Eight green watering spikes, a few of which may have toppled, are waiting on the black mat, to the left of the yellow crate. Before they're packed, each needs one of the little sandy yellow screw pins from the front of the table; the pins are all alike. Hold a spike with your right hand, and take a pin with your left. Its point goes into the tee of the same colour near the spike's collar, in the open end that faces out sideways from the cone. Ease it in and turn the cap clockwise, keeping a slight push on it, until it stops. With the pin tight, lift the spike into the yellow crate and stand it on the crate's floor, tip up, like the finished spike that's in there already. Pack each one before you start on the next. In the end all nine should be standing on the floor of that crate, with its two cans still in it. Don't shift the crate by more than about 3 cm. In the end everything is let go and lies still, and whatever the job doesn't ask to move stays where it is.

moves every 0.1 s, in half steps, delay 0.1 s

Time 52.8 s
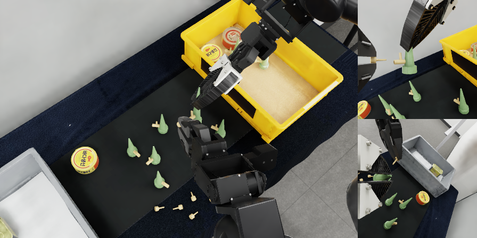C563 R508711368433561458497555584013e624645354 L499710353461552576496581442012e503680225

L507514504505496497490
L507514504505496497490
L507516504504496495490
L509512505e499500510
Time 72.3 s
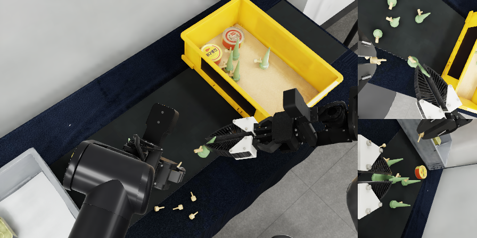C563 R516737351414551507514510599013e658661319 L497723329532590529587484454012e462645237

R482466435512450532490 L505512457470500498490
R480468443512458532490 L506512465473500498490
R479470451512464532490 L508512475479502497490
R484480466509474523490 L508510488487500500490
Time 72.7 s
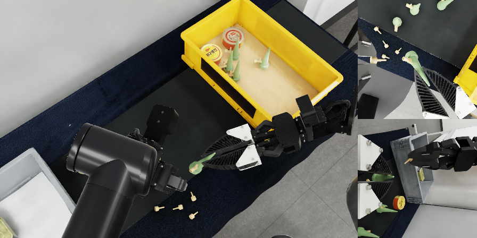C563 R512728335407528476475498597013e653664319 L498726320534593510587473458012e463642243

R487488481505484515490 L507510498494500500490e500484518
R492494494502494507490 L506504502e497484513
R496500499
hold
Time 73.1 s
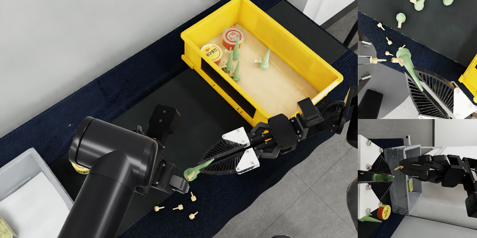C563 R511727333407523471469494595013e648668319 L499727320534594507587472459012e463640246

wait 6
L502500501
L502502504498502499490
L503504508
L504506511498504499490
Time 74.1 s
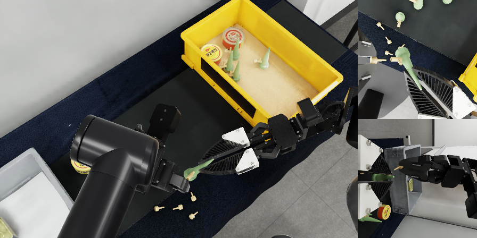C563 R510727333407523471469494595013e648668319 L499727321535594507586471458012e464640247

L505506510e501486517
L503506508e500486516
L500506506
L503506505
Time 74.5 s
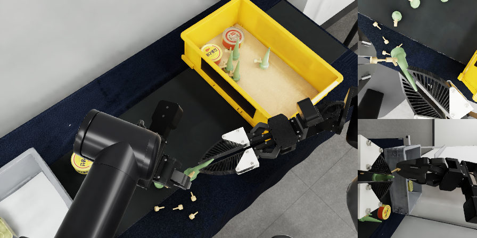C563 R510727333407523471469494595013e648668319 L500728323535593506585470457012e464638250

L505504504
L505504504
L503504505
L506506505
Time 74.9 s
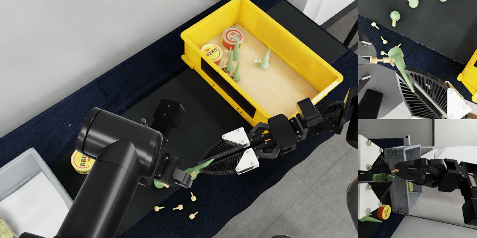C563 R510727333407523471469494595013e648668319 L501729324535593506585470457012e465638252

L508506506e502492513
L509508508e504490514
L503504505
L502504504
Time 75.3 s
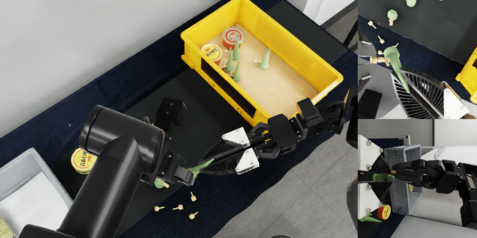C563 R510727333407523471469494595013e648668319 L502730325535593506585470457012e466637254

L505504507
L505502504
hold
hold
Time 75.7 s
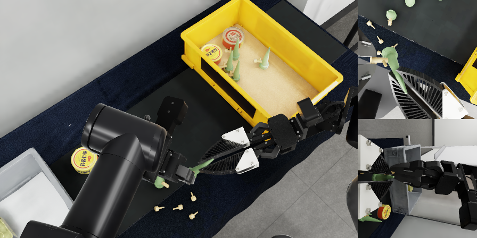C563 R510727333407523471469494595013e648668319 L503730326535593505585470457012e467637255

hold
L501500498500500500517
L501500498500500500517
L500500500500500500514
L500500500500500500506
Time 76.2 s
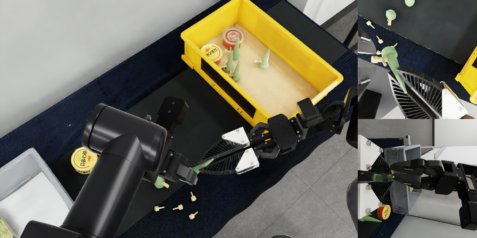C563 R510727333407523471469494595013e648668319 L503730326535593506585471457024e466637254

L500500500507498495500
L500500500514494493500
L497502497526490488500
L504500498538488480500
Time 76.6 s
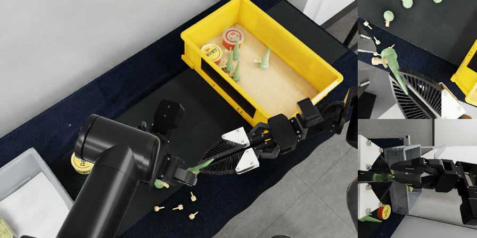C563 R510727333407523471469494595013e648668319 L503730327539590517585471457027e464640245

L502502491541486477500
L506504492541486477500
L507502495542484478500
L505504491542484478500
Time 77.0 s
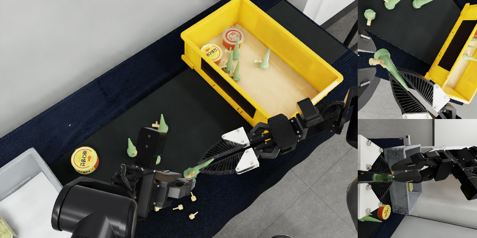C563 R510727333407523471469494595013e648668319 L502730327548576544586471457027e461645226

L503506490541486477500
L503508490539486478500
L499510492529488485500
L501512490518492489500
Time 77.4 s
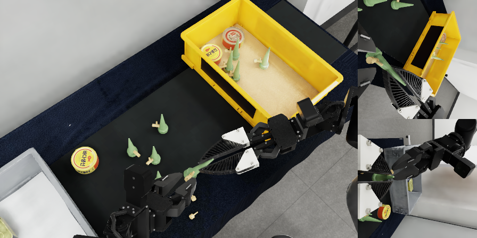C563 R510727333407523471469494595013e648668319 L503729327552551568585471457027e464652211

L498504499510496495500
L501504498
hold
hold
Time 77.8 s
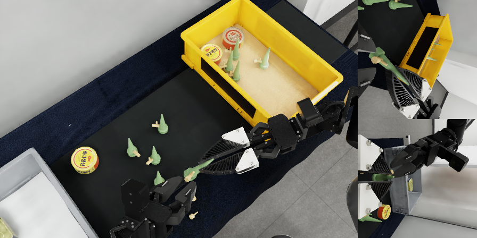C563 R510727333407523471469494595013e648668319 L503730326552546572586470458027e467654209

hold
L503498505500500500494
L505496512500500500494
L505498512500500500482
L502498507501500498485
L499500502500500500490
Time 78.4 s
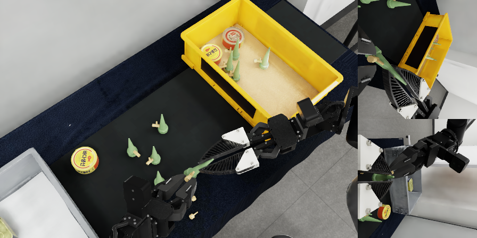C563 R510727333407523471469494595013e648668319 L504730327552545572586470457015e467655209

hold
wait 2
L502500501522520532500
L503502503548540564500
L503502503554548575504
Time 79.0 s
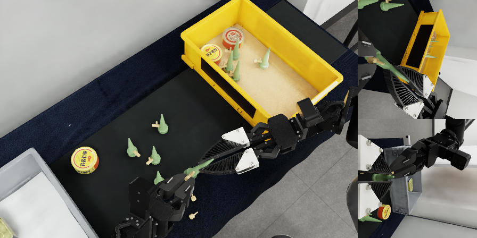C563 R510727333407523471469494595013e648668319 L504730328551546573584490447012e467655210

L503504503554548575500
L502502501554548575500
R501498496 L500500500500500500500
R501498496 L500500500500500500500
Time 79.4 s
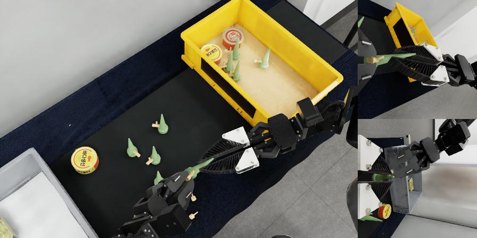C563 R510727334407523471469494595013e648668319 L504731328552545573557545431012e467655214

R500498494 L503502497511508515500
R500498497 L500502500508506509500
hold
hold
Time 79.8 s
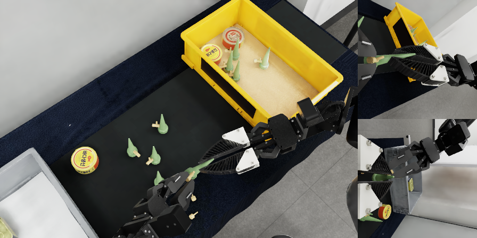C563 R511727333407523471469494595013e648668319 L504731327552545573555548431011e466655214

L499500502510508516500
L499500502521518531500
L500500500500500500500
L500500500500500500500
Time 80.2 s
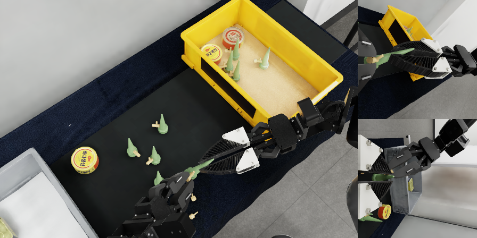C563 R511727333407523471469494595013e648668319 L504731327552545573546557432012e466654215

L501500498506504508500
L500500500503504505500
hold
hold
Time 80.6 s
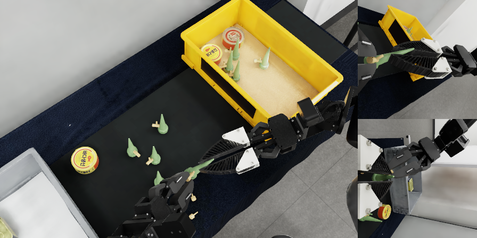C563 R511727333407523471469494595013e648668319 L504731327552545573544559432012e466654215

hold
hold
L502502501500500500514
L502502501500500500514
L500500500500500500512
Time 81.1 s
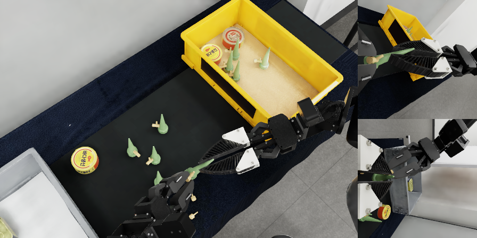C563 R510727332407523470468494595013e648668319 L505731328552545573544559432020e466654215

R500504506 L497500497500500500505
R500504506 L494498495
R500504506 L492496491
R502504504 L486500486495500503500
